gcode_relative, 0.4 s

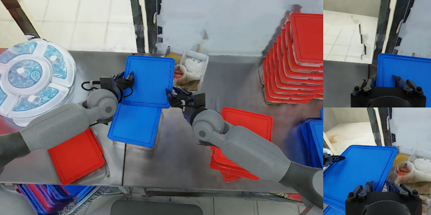R 638 -32 273, 69 43 -58, 40 -90 -19, 31. L 700 145 271, 80 -11 -58, -1 -99 16, 37. Camera 117 -35 1261, 41 3 -91, 7 -100 0

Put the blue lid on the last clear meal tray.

T1 G91 G1 X12.0 Y-15.9 Z-5.4 A0.0 B0.2 C-1.6 S30.2
T2 G91 G1 X15.2 Y-16.8 Z-4.8 A0.4 B0.0 C-1.6 S36.0
